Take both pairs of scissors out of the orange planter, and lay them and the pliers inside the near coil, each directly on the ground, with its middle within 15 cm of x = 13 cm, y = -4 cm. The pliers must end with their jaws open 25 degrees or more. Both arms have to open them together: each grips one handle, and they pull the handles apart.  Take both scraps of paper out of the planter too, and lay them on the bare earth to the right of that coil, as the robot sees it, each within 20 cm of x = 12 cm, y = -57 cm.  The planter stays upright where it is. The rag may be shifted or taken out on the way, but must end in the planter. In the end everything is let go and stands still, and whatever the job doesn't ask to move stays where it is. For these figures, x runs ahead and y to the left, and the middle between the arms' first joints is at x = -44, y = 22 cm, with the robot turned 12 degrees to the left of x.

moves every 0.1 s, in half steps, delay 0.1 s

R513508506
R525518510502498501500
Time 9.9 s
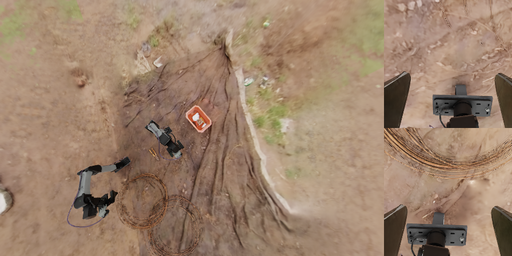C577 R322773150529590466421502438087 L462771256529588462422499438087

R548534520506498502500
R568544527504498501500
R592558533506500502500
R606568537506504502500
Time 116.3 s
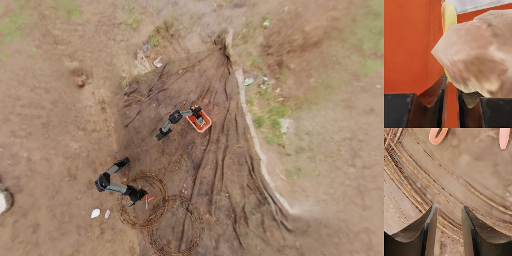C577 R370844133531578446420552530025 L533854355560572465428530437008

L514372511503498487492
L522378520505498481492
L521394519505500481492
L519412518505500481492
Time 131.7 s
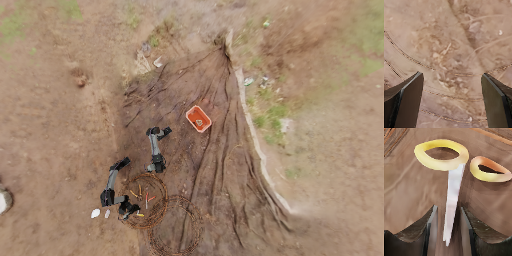C577 R341869078558537427420544459023 L419803210468583453445525580060

R467498553506498499500
R454488573507498501500
R449456572509498502508
R454422558507498501508
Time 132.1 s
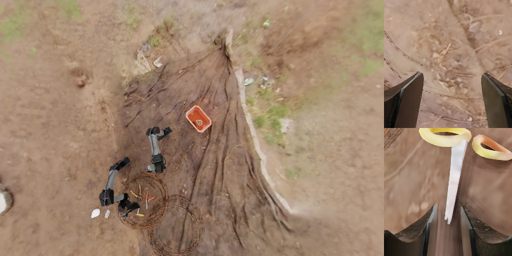C577 R336869086559538429420544459026 L419803210468583453445524580060

R472388531503498500514
R488362511498498499509
R497362503498498499513
R497382510503498500509
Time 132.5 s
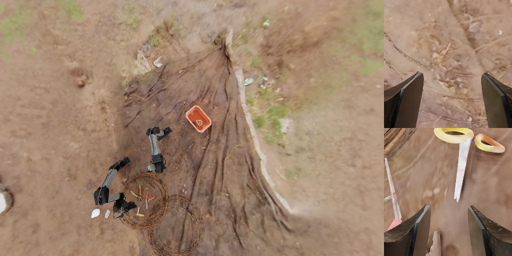C577 R333855088559538428421544458040 L419803210468583454445524580060

R495412519507498501512
R494426523510500500507
R494432521509500502508
R495430516507500501505
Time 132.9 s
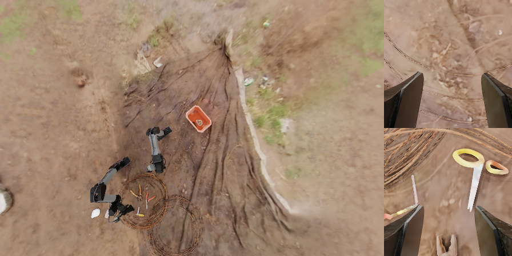C577 R333842088559537428421544458053 L419803210468583453445524580060

R494432513504500501506
R495436509
R496444505
R497450500
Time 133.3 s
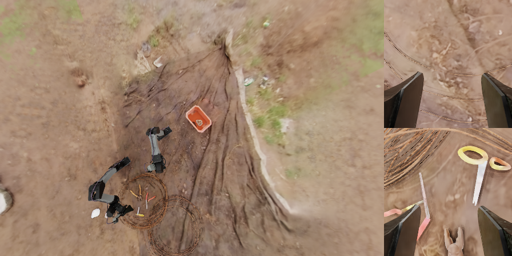C577 R333837090559541430420545459059 L419803210468583453445524580060

R497454500
R498454499
R500452497494500498500
R498450496494500498500
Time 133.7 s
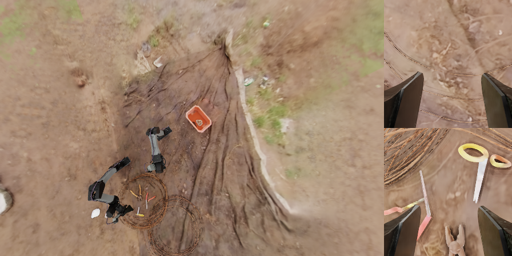C577 R333837090559542431420545460059 L419803210468583453445524580060

R498454496493500497500
R498466496494500498500
R498488499
hold
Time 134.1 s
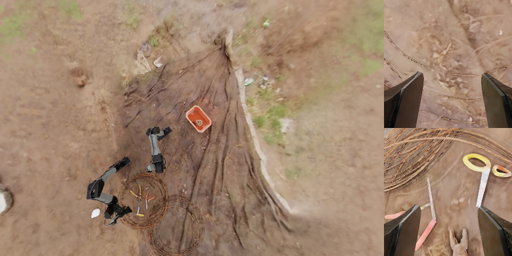C577 R333831089559539429421544458059 L419803210468583453445524580060

R499508502
R499506502
R499504502
R499504502
R500504500
R500504500
R500504500
R500504500
R500504500
R500504500
R500504500
R500504500
R500504500
R500504500
hold
R502510491496502499500
R502518481490506497500
R504546475488510496488
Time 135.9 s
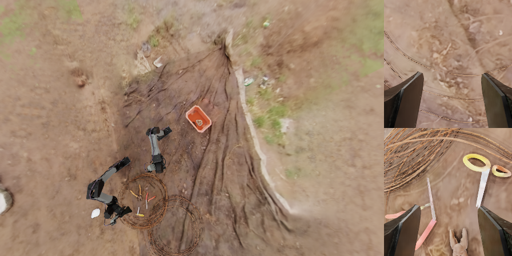C577 R333831089559539429421545458059 L419803210468583453445524580060

R507570469488514493488
R509594473488516493483
R509602473489518494490
R510604478489518494487
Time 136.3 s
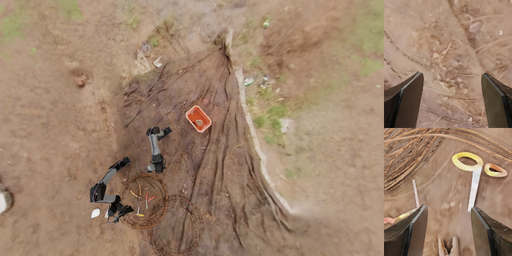C577 R333844086557537427420546461042 L419803210468583453445524580060

R516600480491516495492
R523590475490512497494
R526578467491508498500
R527552460490508500500
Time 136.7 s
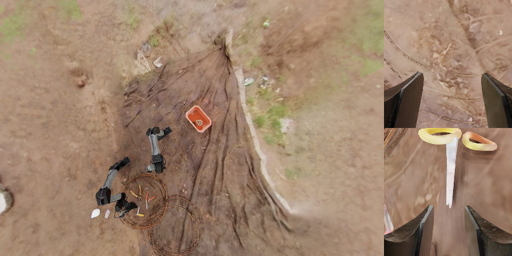C577 R334865085554539426419548466031 L419803210468583453445524580060

R530534457493506499500
R531518461493506499500
R531524471496506499500
R522526489
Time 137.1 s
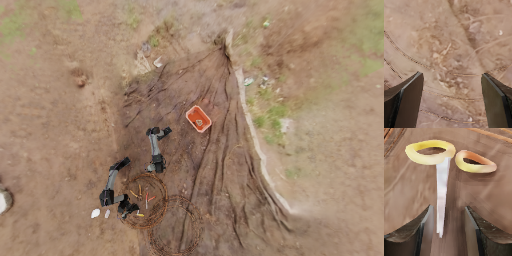C577 R337869078554535424419547464031 L419803210468583453445524580060

R514526501
R507524508503504503500
R507524508503504503500
R507524508
R507524508503504503500
R505522509503504503469
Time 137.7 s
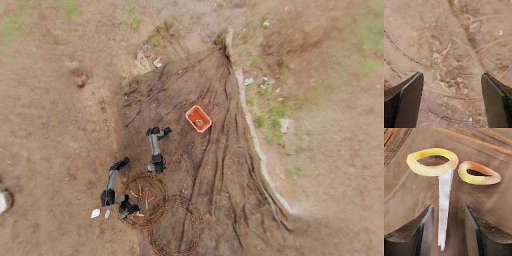C577 R339869076554533423419546464031 L419803210468583453445524580060

R504522511504504501469
R502516510504502501485
R497514507
R497514507
